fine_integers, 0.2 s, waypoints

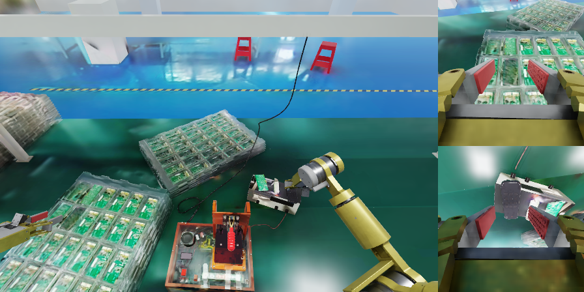R 603 -337 192, 41 -5 -91, 11 99 0, 57. L 437 606 236, 76 -18 -63, -23 -97 0, 55. Base. Camera 59 -1 941, 74 0 -68, 1 -100 0
60250,-33714,19188,1446,27124,-346,5650,43665,60608,23611,27270,-3161,13060,5524,0,0,0

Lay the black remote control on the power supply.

57841,-33540,21506,1430,27123,-328,5820,43677,60599,23601,27268,-3152,13053,5652,0,0,-3
